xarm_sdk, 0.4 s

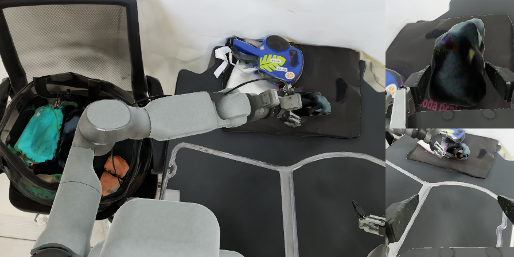R 299 -437 223, 73 33 -60, 41 -91 -1, 100. L 608 -307 47, 38 -73 -57, -92 -30 -24, 71. Camera -70 -55 1390, 39 5 -92, 12 -99 0
right.set_servo_cartesian([299.4, -437.1, 223.2, -179.1, -53.1, 23.5])
right.set_gripper_position(850)
left.set_servo_cartesian([608.1, -307.2, 46.8, -156.9, -51.7, -90.6])
left.set_gripper_position(600)

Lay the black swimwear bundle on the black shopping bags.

left.set_servo_cartesian([608.5, -309.0, 47.7, -156.6, -51.9, -90.8])
left.set_gripper_position(250)
